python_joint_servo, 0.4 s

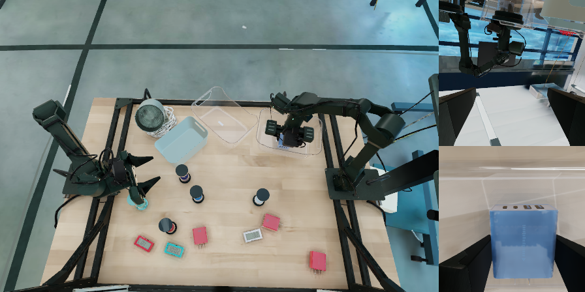R joints -41 99 59 -52 -4 -122, 183 -251 32, -8 2 -100, 19 98 0, 48. L joints -50 29 2 16 -76 -21, -4 243 173, 43 -90 -5, 89 43 -17, 80. Camera -262 24 935, 41 0 -91, 2 -100 1
right.servo_j([-0.720, 1.735, 1.024, -0.902, -0.072, -2.134])
right.gripper.move(0.048)
left.servo_j([-0.871, 0.503, 0.029, 0.272, -1.330, -0.362])
left.gripper.move(0.080)

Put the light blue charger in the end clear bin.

right.servo_j([-0.720, 1.735, 1.021, -0.901, -0.073, -2.134])
right.gripper.move(0.066)
left.servo_j([-0.871, 0.503, 0.028, 0.272, -1.330, -0.362])
left.gripper.move(0.066)
